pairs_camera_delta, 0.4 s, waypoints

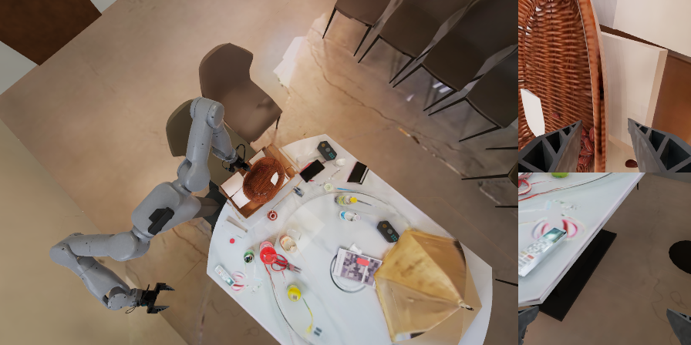R -475 672 1155, 78 34 52, -30 94 -17, 82. L -65 -19 1352, 55 45 71, -65 -30 69, 30. Camera 1427, 0 -15 -99

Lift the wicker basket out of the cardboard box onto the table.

L: position x=+10 y=+10 z=+11 rotation rx=-0.2 ry=+0.2 rz=+0.3 grip=-1
